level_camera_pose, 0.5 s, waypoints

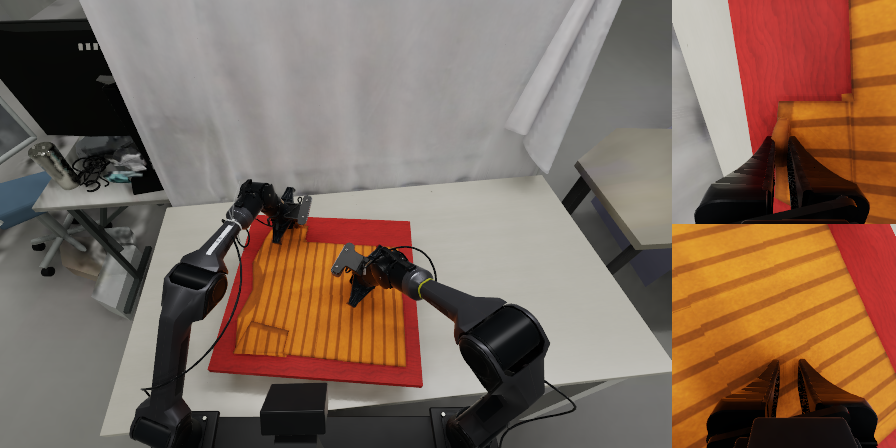R 36 771 441, -26 87 41, 49 -25 83, 16. L -143 770 625, 25 91 34, -22 39 -89, 12. Camera 889, -2 78 63, 100 3 0
R509693360474587541549475583016 L464692406525591534478539411012

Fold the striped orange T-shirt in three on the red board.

R509693360474587541550475583016 L464680401517586547476550417000
